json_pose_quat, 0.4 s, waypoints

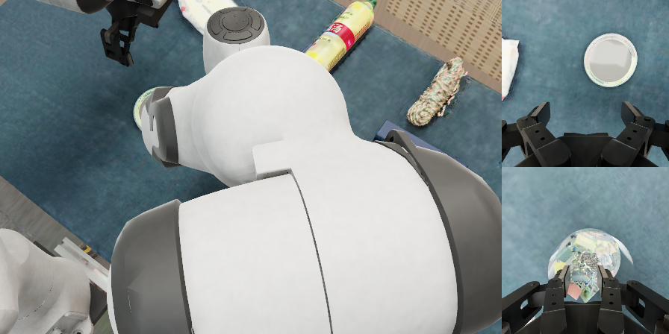R 391 141 57, 0 -1 -100, -64 -77 0, 33. L 425 381 131, 0 0 -100, -98 -17 0, 85. Camera 55 -116 902, 34 24 -91, 58 -82 0
{"right": {"position": [0.391, 0.141, 0.057], "rotation": [0.002, 0.941, -0.340, 0.003], "gripper": 0.033}, "left": {"position": [0.425, 0.381, 0.131], "rotation": [0.000, -0.766, 0.643, -0.001], "gripper": 0.085}}

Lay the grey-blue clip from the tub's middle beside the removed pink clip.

{"right": {"position": [0.391, 0.141, 0.055], "rotation": [0.001, 0.942, -0.335, 0.002], "gripper": 0.027}, "left": {"rotation": [-0.001, -0.765, 0.644, -0.001]}}
